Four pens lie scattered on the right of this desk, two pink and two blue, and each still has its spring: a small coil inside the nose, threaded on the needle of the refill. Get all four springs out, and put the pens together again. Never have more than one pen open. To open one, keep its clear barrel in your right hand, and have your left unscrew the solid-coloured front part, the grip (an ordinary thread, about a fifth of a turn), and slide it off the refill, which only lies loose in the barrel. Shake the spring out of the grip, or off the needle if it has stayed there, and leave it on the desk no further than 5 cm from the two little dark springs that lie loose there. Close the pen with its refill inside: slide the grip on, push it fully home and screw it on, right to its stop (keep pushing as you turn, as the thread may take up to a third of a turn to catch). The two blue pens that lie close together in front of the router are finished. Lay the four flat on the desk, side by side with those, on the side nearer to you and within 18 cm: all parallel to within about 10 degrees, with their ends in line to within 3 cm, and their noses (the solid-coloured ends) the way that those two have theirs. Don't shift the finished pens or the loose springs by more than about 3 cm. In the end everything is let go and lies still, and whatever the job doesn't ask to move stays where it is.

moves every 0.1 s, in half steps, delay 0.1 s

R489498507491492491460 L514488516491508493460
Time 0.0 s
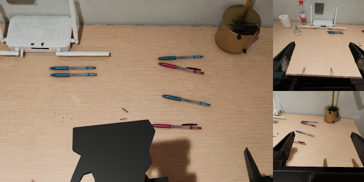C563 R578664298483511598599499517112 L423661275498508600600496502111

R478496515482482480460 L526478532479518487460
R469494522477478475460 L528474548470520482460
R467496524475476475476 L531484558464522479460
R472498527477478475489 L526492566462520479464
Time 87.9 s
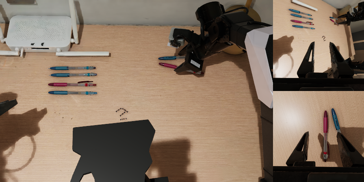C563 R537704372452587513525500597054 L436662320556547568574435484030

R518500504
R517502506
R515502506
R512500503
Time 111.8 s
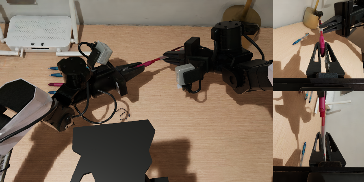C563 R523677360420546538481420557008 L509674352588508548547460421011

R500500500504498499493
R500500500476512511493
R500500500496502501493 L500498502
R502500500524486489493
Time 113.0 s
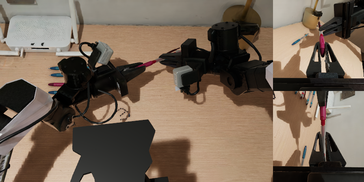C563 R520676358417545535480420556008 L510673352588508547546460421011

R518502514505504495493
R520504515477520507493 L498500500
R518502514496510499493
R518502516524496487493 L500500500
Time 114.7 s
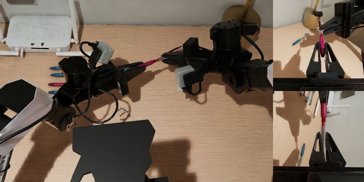C563 R522676359418545536479419555008 L510673352587508548547460421011

R502500502
hold
L510502503
L517502508
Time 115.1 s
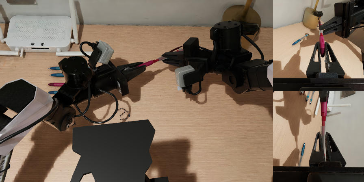C563 R522677359419545537479419555008 L510673352587508548547460421011

L523502511
L521502509
L515502506
L514502504
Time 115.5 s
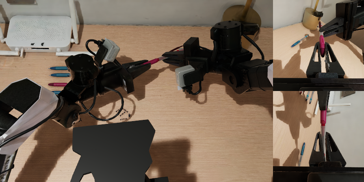C563 R522676360419545537479419555008 L514674354587508548547460421011

L513502506
L512500503515504508491
L506500501530504516491
L504500499557506529491
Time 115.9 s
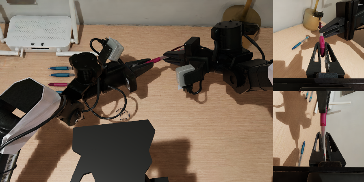C563 R523677360420546538480419555008 L515674355588509548548471417011

L504500499578508540491
L502498498583510545491
L502498498583510545491
L500498498581508544491
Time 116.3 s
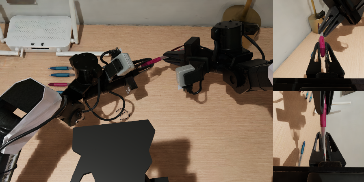C563 R523677360420546538480419555008 L515674355588508547541538417011

L500498498581508543491
L498500498581508543491
L498498498583510545491
L498498498583510545491
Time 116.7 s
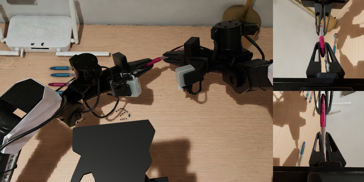C563 R523677360419546538480419555008 L515674355588509547515588456011

L498498500583508545491
L494498497547504524491
L491500495511502505490
L492498497
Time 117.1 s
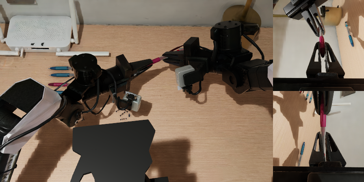C563 R522677360419546537479419554008 L515674354588509548496599489010

R504502502 L496498498
R505502505
R505500505
R503500504
R504500502
R504500502
R504500502
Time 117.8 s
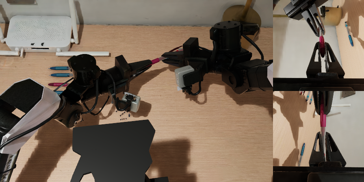C563 R522676359419545536479419554008 L514674354588509547496599489010

hold
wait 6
L500500502500500500521
L500500502500500500521
L498500502500498500516
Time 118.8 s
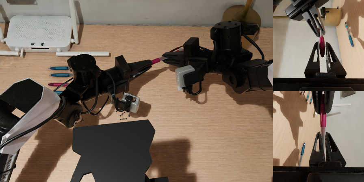C563 R524677360420546538480419555008 L514674354588508546496599490028

R491498493
R491498495
R491500495
R494500497
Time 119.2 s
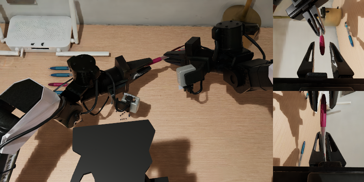C563 R523677360419546537479419555008 L514674354588508547496599490030

L473498489498500500500
L449494473496500498500
L430490467487498492500
L425484468479496487500
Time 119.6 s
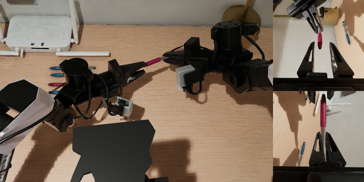C563 R523677360419546537479419555008 L507675349588509546498599485030

L429482471479496487500
R480506496494504499493 L429480473479494487500
R463512491488506497493 L427482471477494487500
R453516486486506496493 L429482473479494487500
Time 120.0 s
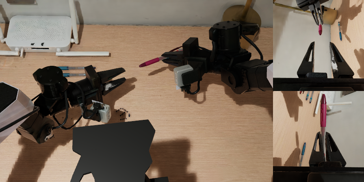C563 R520677359420547538480421558008 L494673343588509547507595469030

R445522485486506496493 L431482475479492487500
R436526482487506494493 L431482475479490487500
R428528479485504494493 L431482475479490487500
R450518484490502497493 L452484484489494493500
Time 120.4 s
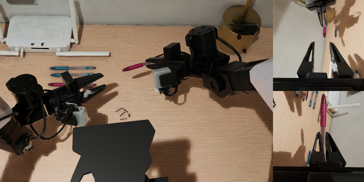C563 R508682356424554537481428567008 L482670338586509550517587455030

R451518486490504497493 L453484486489494493500
R445524487488508497493 L448486481483492488500
R428526481486504496493 L437486476479490487500
R452522484490502497493 L456490484489492493500
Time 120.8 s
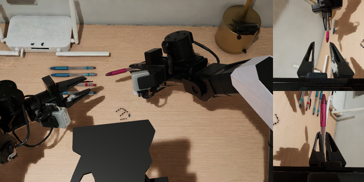C563 R498686354427558535482433573008 L473669334585509552525580446030

R453522486490504497493 L457488487489492493500
R445526487486508496493 L456488484481492488500
R430528481486506496493 L448488481479488487500
R428534479485506494493 L446486481478486485500
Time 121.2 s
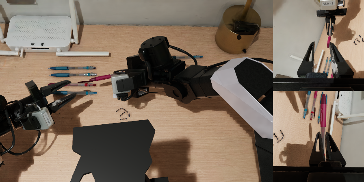C563 R487690351430562534485440578008 L465667331582509556534571439030

R430534481483508494493 L446486479476486483500
R447524485487506494493 L455486486483490488500
R449524486485506494493 L457488487479488487500
R447528487481510494493 L456490484472486484500
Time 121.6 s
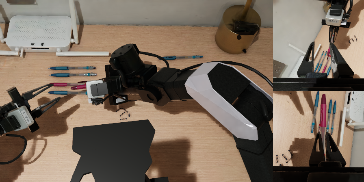C563 R477696347434569530487451586008 L457665328579510561546556431030

R443528489481510494493 L454488482470484482500
R449532486479510491493 L456486484470482480500
R459528491479510491493 L462486485470482480500
R463522493479510491493 L468488486470484482500
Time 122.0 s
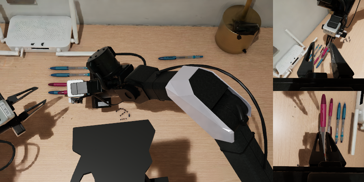C563 R467701345440576524491464593008 L449664326573515566560532427030

R468520496479512491493 L471488488472484482500
R470520496481512492493 L473488489472482482500
R476520497481510492493 L475488491472482482500
R480518496481510490493 L479488491472484482500
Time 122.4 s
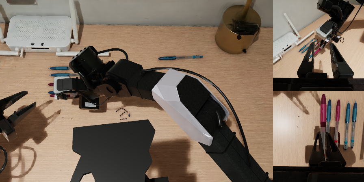C563 R462705344447583516497479598008 L444664323568521570570506429030

R484516498489506493493 L481488494472484482500
R482514500 L482490496470484482500
R486524498 L486490496476484485500
R490532499 L490490497481488488500
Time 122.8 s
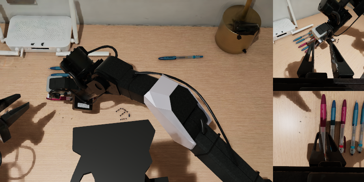C563 R459709343450585513499484599008 L441663322563528572577482439030

R494534497 L495492495485492490500
R499532496 L494494497489494493500
R501520496496500498514 L492494497481490488500
R502510498498500498512 L490496497472486482500
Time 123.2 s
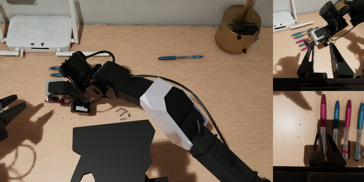C563 R458714343450585513499484599010 L440663321562532572579469446030

R502504502500500500509 L490494497470484482500
L490492497470484482500
L490494497470484482500
R504502501 L488494497470484482500
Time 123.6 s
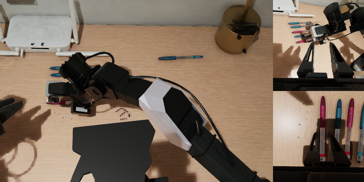C563 R457714343449585513499484599019 L438662321558540571578448465030

L488494497470484482500
L488494497470484482500
L492494499483490490500
L496496499494496497500
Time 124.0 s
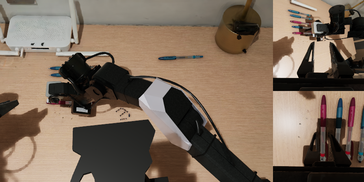C563 R458714343450586513499484599019 L436662320557547568574435483030

hold
hold
hold
R504470502500500500536
